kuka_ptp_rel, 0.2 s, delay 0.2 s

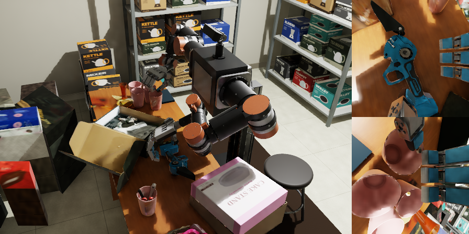R joints 96 -1 15 108 -123 -66 -19, 240 -459 151, 25 -7 -97, -97 -8 -24, 6, tips -98 -72 131, -84 -88 118, -57 -100 109, -32 -116 106. L joints -153 -95 -6 107 -3 -101 114, 344 131 134, -32 25 -91, 93 29 -24, 80, tips -101 54 142, -121 151 144, -91 163 142, -62 177 139. Camera 786 1472 1305, -28 -78 -56, -94 34 0

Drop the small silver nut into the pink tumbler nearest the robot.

R: PTP_REL {A1 0.05, A2 0.10, A3 0.09, A4 0.09, A5 0.00, A6 0.13, A7 -0.05}
R: GRIP(6.5)
L: GRIP(82.0)
